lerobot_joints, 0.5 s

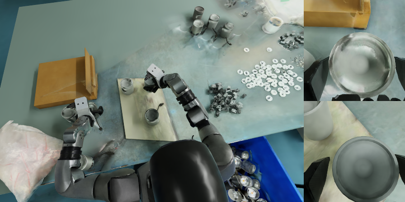R joints -68 -13 16 34 9 57 34, 426 -12 55, 50 52 -69, 71 -70 -2, 81. L joints -23 73 -12 0 -85 45 17, 338 281 42, 71 -2 -70, 0 -100 2, 80. Camera 30 54 712, 40 -8 -91, -20 -98 0
{"right_j1.pos": -67.6, "right_j2.pos": -13.2, "right_j3.pos": 16.1, "right_j4.pos": 34.1, "right_j5.pos": 8.7, "right_j6.pos": 57.2, "right_j7.pos": 33.8, "right_grip.pos": 99, "left_j1.pos": -23.5, "left_j2.pos": 73.0, "left_j3.pos": -11.7, "left_j4.pos": -0.4, "left_j5.pos": -85.4, "left_j6.pos": 44.7, "left_j7.pos": 17.4, "left_grip.pos": 98}

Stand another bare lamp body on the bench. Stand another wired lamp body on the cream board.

{"right_j1.pos": -67.5, "right_j2.pos": -13.0, "right_j3.pos": 16.5, "right_j4.pos": 33.9, "right_j5.pos": 8.6, "right_j6.pos": 56.8, "right_j7.pos": 33.8, "right_grip.pos": 100, "left_j1.pos": -24.1, "left_j2.pos": 73.5, "left_j3.pos": -11.4, "left_j4.pos": -0.2, "left_j5.pos": -85.2, "left_j6.pos": 44.4, "left_j7.pos": 17.5, "left_grip.pos": 100}
